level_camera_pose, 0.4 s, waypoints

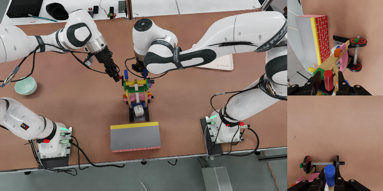R -4 792 505, 2 100 4, 100 -2 8, 19. L -152 765 461, 39 81 -44, -6 50 86, 36. Camera 1050, -1 91 42, 100 1 0
R499698376502600504600498508019 L462691365539581456494550586036

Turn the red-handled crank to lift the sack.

R499699376501600504600498509000 L462691365539581456493551586000
